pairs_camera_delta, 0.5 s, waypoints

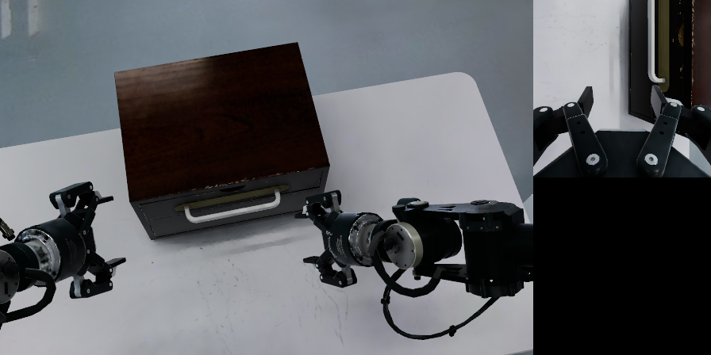R 62 95 986, -48 7 87, -18 -98 -3, 68. L -218 75 891, 35 -13 93, -17 -98 -7, 87. Camera 1155, 0 -40 -92

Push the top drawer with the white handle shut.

R: position x=+11 y=-2 z=-10 rotation rx=+0.5 ry=-0.1 rz=+0.3 grip=+19 | L: position x=+0 y=+0 z=+0 grip=+1
